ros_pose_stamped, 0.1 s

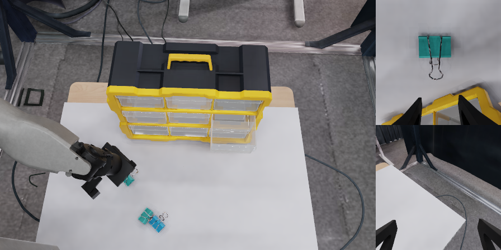R 440 -236 230, 93 2 -37, 2 -100 0, 89. L 328 226 81, 34 5 -94, -12 99 1, 40. Camera 293 -88 948, 26 31 -91, 76 -65 0
right_pose: {position: {x: 0.4403, y: -0.2364, z: 0.2297}, orientation: {x: -0.829, y: -0.008, z: -0.559, w: 0.007}}
right_gripper: {position: 0.0893}
left_pose: {position: {x: 0.3277, y: 0.2265, z: 0.0809}, orientation: {x: -0.057, y: 0.983, z: 0.015, w: 0.173}}
left_gripper: {position: 0.0398}

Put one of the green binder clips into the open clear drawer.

right_gripper: {position: 0.0899}
left_pose: {position: {x: 0.3268, y: 0.2247, z: 0.0797}, orientation: {x: -0.057, y: 0.983, z: 0.013, w: 0.172}}
left_gripper: {position: 0.0405}
